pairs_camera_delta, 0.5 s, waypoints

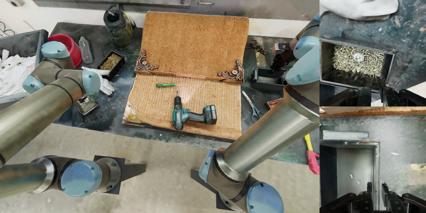R 637 -208 799, 5 37 93, 21 -91 35, 19. L -420 -37 747, -17 51 84, 75 62 -22, 16. Camera 767, -6 -37 -93

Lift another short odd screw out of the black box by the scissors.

R: position x=-1 y=+0 z=+0 rotation rx=+0.3 ry=-0.1 rz=+0.0 grip=-1 | L: position x=+0 y=+0 z=+0 grip=+1
